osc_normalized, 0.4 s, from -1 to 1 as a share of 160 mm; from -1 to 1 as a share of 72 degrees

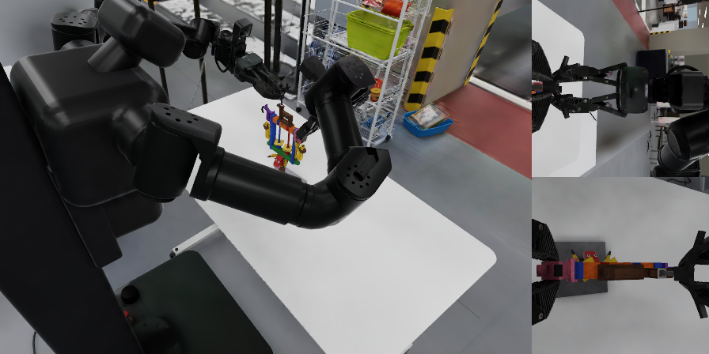R 468 -57 251, -4 50 -86, 100 8 0, 18. L 462 53 331, 9 -96 -25, -100 -9 -1, 11. Camera -163 -689 924, 45 57 -69, 79 -61 1

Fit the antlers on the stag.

[0.000, 0.000, 0.000, -0.001, -0.001, -0.002, 1.00, -0.001, -0.001, -0.005, 0.000, 0.000, 0.000, 1.00]
